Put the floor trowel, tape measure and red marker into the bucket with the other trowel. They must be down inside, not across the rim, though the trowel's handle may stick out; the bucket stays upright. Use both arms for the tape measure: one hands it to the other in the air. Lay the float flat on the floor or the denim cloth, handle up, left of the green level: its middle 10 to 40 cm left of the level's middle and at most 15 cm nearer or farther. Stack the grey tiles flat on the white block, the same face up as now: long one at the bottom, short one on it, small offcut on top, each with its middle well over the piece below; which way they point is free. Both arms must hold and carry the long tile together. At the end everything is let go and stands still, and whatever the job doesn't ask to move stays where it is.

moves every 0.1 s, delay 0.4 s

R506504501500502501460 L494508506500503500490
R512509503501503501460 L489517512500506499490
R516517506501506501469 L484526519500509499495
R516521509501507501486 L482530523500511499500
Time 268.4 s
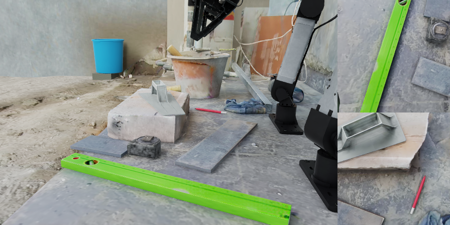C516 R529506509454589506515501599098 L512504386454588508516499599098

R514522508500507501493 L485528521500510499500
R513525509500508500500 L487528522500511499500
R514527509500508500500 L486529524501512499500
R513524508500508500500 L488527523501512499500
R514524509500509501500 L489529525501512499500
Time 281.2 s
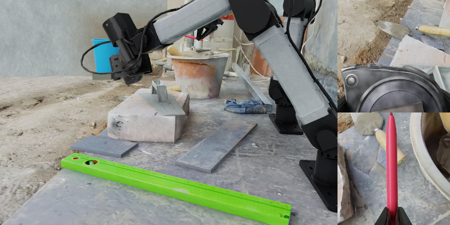C516 R529509552456581537564500577007 L472532486490534593597483516067

R510482527501509501493 L522466528513519510490
R512483528501510501493 L527467529513521511490
R515482530501510500493 L530467530514522511490
R513483526502509501493 L525468523513518511490
R513484525502509501493 L531470524513520511490
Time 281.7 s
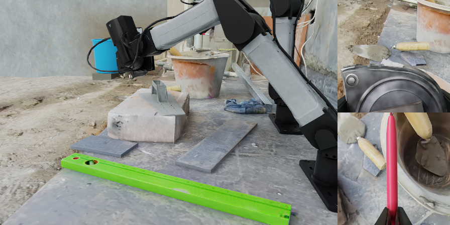C516 R532504563462583540573500569007 L477528500507522597599490495067

R514482525502509501493 L533470524513521511490
R512483522503507502493 L527472518511518509490
R512491522502507501493 L529476515510518508490
R512495520501507500493 L527477513510517509490
R513497522500507500493 L526478512510516509490
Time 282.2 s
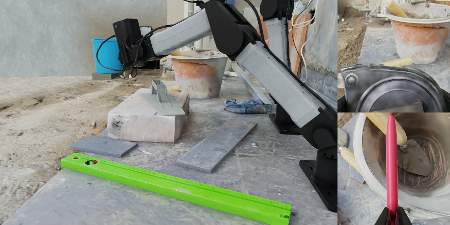C516 R536501573468584543580500560007 L485525511525511596597502474067

R513498519500507500493 L525480510509514508490
R509496512501505501493 L520480505507511506490
R506494506502503501493 L516481503505509505490
R505493503502502501493 L514481502505508506490
R505493503502502501493 L514482503506508506490
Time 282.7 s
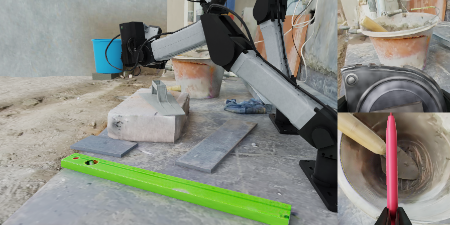C516 R540501582472585545585500553007 L493523518541505591590511459067

R505494503502502502493 L515484504506509507490
R506495503503502502493 L515486504506509506490
R506496502502501501493 L515486503506508506490
R507493498 L513485502506507506490
R506488498503501502493 L511483501505506505490
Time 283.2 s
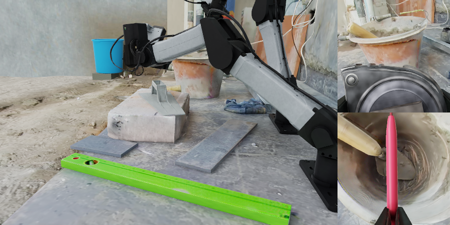C516 R541501583473585545586500551007 L497523520548503588587513452067

R506488497503501502493 L508482500505505505490
R506488497503501502493 L507481499504504505490
R506487498504501502493 L506481499504504505490
R506485498504501502493 L506481499505503506490
R506485497504501502493 L506480499506503507490
